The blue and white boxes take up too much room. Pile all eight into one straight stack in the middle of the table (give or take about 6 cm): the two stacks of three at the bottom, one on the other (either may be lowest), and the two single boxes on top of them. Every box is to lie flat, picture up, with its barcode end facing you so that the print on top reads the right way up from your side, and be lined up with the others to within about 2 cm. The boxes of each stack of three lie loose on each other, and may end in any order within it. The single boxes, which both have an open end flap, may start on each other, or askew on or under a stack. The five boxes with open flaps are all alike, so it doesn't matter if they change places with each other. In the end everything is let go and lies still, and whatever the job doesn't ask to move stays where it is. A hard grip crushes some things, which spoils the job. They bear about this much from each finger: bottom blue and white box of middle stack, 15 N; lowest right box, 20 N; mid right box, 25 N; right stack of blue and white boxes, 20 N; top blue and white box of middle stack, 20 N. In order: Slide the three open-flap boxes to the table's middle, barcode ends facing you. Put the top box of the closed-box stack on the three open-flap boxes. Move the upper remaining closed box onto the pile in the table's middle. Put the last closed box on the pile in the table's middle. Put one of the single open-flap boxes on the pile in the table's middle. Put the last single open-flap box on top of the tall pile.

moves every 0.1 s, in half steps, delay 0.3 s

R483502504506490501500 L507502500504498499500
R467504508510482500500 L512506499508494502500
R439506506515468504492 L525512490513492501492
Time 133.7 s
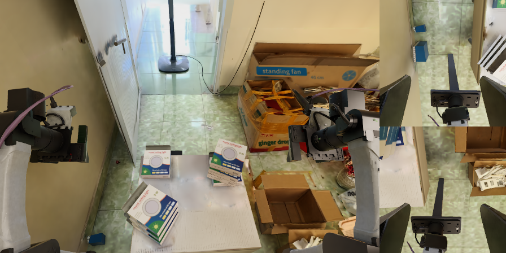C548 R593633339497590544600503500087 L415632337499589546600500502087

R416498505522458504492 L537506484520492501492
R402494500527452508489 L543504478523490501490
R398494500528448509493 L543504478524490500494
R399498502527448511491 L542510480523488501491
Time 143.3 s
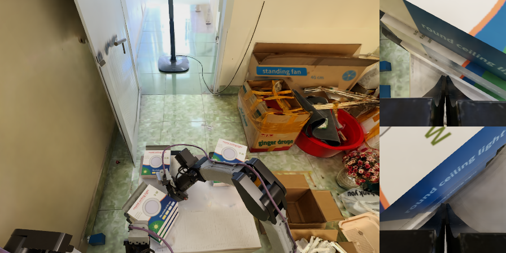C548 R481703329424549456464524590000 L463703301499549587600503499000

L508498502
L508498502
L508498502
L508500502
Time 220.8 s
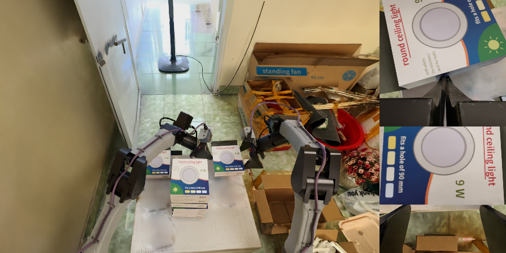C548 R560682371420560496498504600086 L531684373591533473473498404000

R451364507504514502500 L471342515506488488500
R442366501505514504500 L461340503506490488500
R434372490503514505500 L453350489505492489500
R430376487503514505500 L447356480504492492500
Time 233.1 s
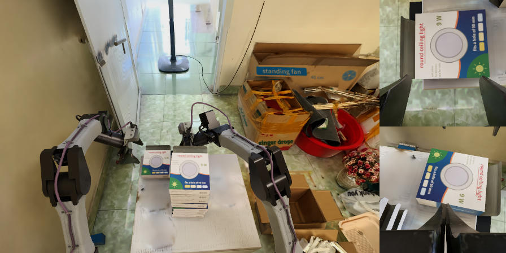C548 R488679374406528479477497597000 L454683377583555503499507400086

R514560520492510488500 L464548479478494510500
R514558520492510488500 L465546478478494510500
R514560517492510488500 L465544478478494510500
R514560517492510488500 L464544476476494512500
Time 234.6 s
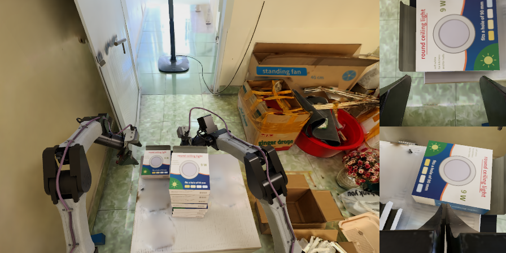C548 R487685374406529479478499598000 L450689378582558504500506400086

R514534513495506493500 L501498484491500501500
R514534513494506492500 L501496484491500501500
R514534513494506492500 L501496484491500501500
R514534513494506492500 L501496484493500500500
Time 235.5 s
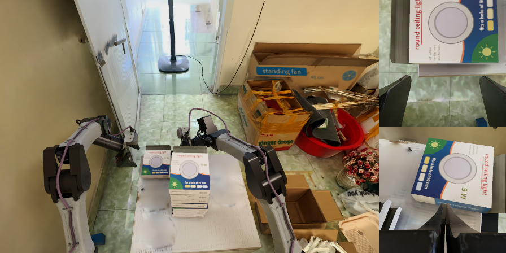C548 R487687374407529479479501598000 L448691377580560502501503400086

R505496507 L501496484492500498500
R505494507 L503496483492500498500
R501502509501502502500 L500504490493500500500
R497508514503500501500 L499512496496498501500
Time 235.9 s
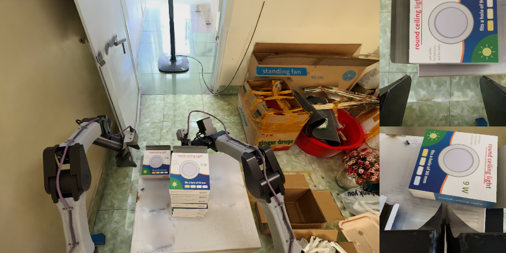C548 R488691374407531480480503598000 L448691377580560502501503400087

R494526516 L501532497
R493536517 L503548498
R495530513 L502544499
R492522513508500504500 L504542499
R489514515511500505500 L506534501
R489512515511500505500 L507534500
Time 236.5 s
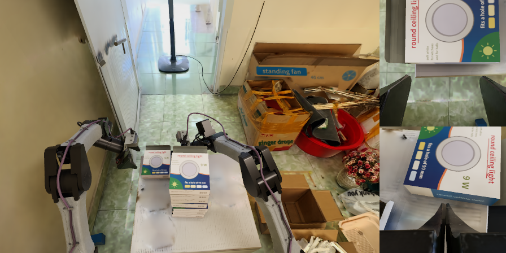C548 R488696375408532479480506598000 L449695377580560502501502400087

R492512513508502504500 L507526500
R491514511505502504500 L512522499
R488510508 L513518498496498501500
R488516504 L517518496
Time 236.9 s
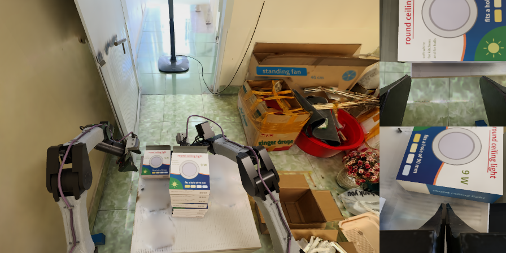C548 R487700376407532480480505598000 L449700377580560502502502400087

R488514501 L517514496
R484512499 L522512492
R482508495 L523508491494502499500
R482506495500500500500 L522506492
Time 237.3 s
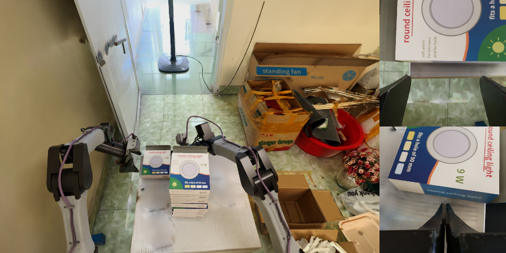C548 R486701377407531481481503598000 L449702377580560503503502400087

R485504496 L518502495
R490504500 L514502495
R493502500 L512502496
R494500502 L512502496
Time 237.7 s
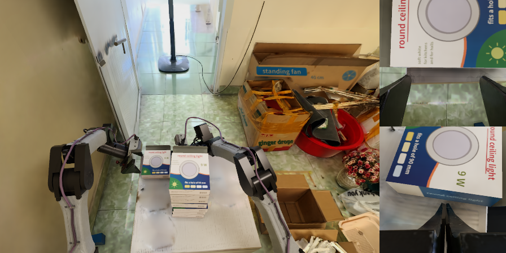C548 R485702377407531481481503598000 L451703376580560502502501400087

R494500502 L512502496
R494500502 L512502496
R494500502 L512502496
R494500502 L509502496
R494500502 L506502498
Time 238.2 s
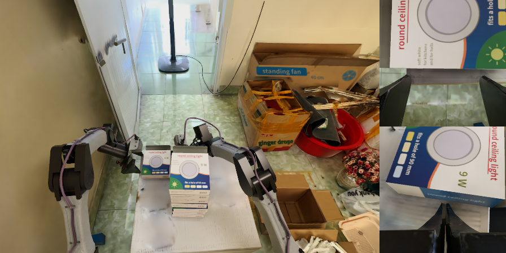C548 R485702376407532480481504598000 L451703376580560502502500400087

R494500502
R494502499
R496502498
R499504498
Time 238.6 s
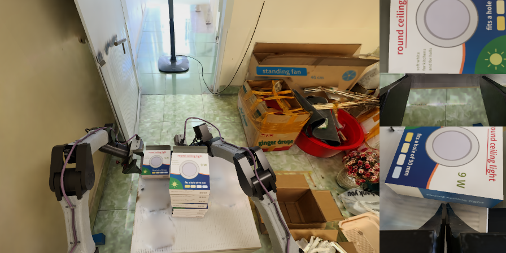C548 R485702377407531481481503598000 L452703376580560501502500400087

R499504498
R499504498
R499504498
hold
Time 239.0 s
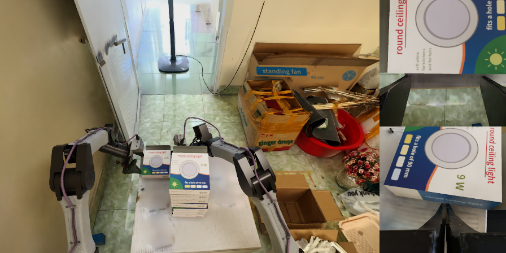C548 R484702377407531481481503598000 L452703376580560501502499400087

hold
R492498496501496502500 L512494499499500496500
R483492493505494504500 L522490497500502493500
R473486489506492505500 L534484496499504488500
R469478490508492509500 L541478493500504486500
R472458491508492509500 L539462490500504486500
R470442489508490509500 L542442488500504483500
R471414486510490510500 L542422490501504484500
R471388486511490509500 L541400493503504483500
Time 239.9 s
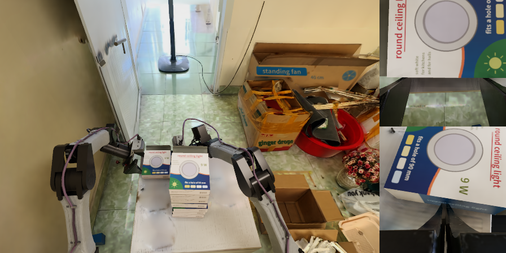C548 R483703376407531480480503598000 L453703376580559500501499400087

R471380486512490511500 L541392496506504484500
R470372489516490513500 L542388500509506484500
R470380489517490515500 L540400499509506484500
R469388487516490513500 L540414499509506484500
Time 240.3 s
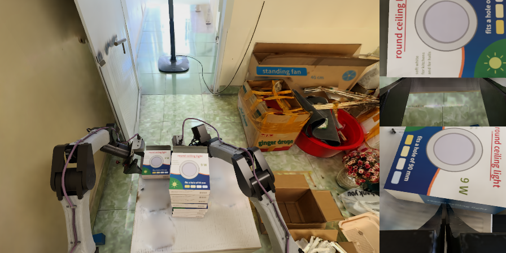C548 R483702376407532480480505598000 L454702375581559500502497400087

R471396486515490514500 L539426497509506484500
R471398486515488514500 L539428497509506484500
R471398486515488514500 L539428497509504484500
R469398487516488516500 L539428497509504484500
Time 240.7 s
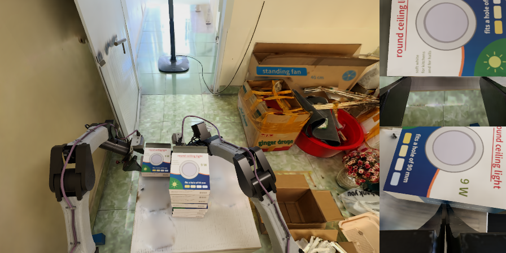C548 R483700376408533480481505598000 L454698376581559500502498400087

R469398487516488516500 L539428497509504484500
R469400487516488516500 L539430497509506484500
R469400487516488516500 L539430497509506484500
R469398487516488516500 L538434498509506484500
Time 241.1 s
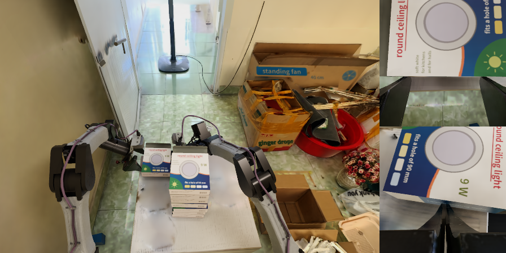C548 R483700376408533480481505598000 L454698376581559500502497400087

R469398487517488515500 L535442498507504483500
R469398487517488515500 L535446498506504484500
R469398487519488516500 L535446498506504484500
R468398488519488516500 L535448498506504484500
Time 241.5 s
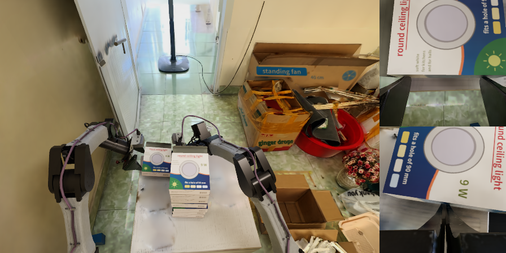C548 R483700376408533480481506598000 L454696376581559500502498400087

R468398488519488516500 L533448499507504485500
R473386489517486517500 L530436498506502481500
R477374492516484520500 L527426501505498479500
R477376492510482522500 L523404501506494477500
R477382492506480523500 L518388502505490475500
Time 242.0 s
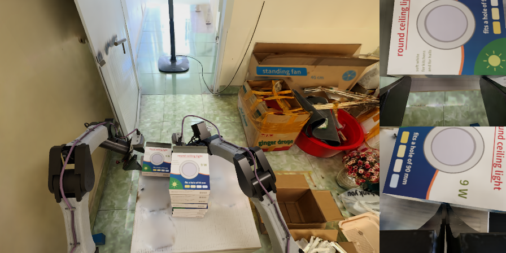C548 R483700376408533480481506598000 L454695376581559500502498400087

R476366490504478524500 L514372500505486475500
R476360487503478525500 L512366496503486476500
R476362480497478524500 L513362486500486476500
R477370474493480522500 L514364478498488477500
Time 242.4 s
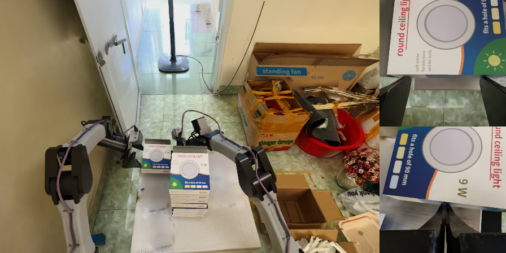C548 R483692378408532479480506598000 L454689377582557504506500400087

R476374468495482521500 L515376473497492478500
R475374461499486520500 L516386467498494480500
R474370459505486521500 L518396466498496480500
R473352461512488521500 L515400465498496480500
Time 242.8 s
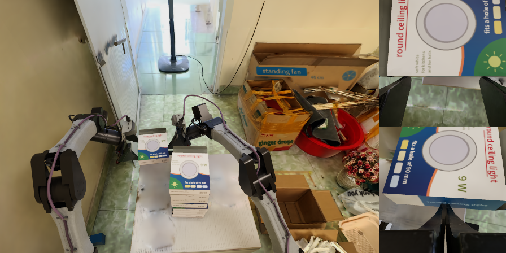C548 R481674381406526477477502597000 L452674377584553513514501401087

R473356465518488522500 L515416473499498481500
R474360467523488523500 L514434478500500486500
R472338459523488523500 L509414467499498484500
R473348458523488523500 L510422469500498486500
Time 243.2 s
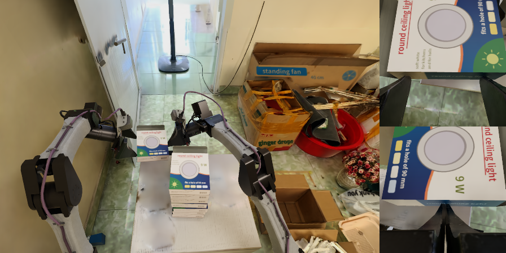C548 R480670380406523475477509597000 L452665375585550516518500402087

R474356459525488522500 L511430470500498486500
R470338453523490523500 L508408463501496484500
R474354455522490521500 L510424466500498486500
R472342446521492520500 L507400454500496486500
